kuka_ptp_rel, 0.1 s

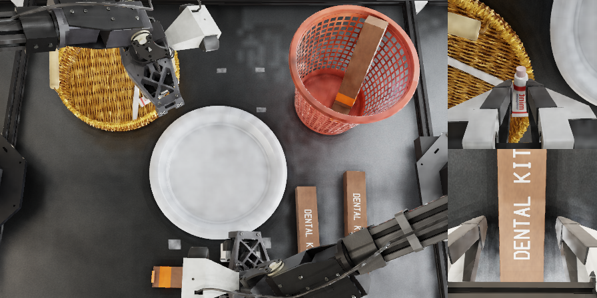R joints 23 26 15 -19 32 40, -164 -5 18, 2 37 -93, 100 -1 1, 57. L joints 24 12 16 1 63 -5, 160 115 99, 0 1 -100, -87 -49 0, 10. Camera -155 2 803, 28 -1 -96, 0 -100 1

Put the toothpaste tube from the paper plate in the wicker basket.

R: PTP_REL {A1 0.00, A2 0.01, A3 0.00, A4 0.00, A5 0.00, A6 0.06}
R: GRIP(57.8)
L: PTP_REL {A1 3.90, A2 -1.05, A3 1.47, A4 0.12, A5 -0.80, A6 0.93}
L: GRIP(7.1)
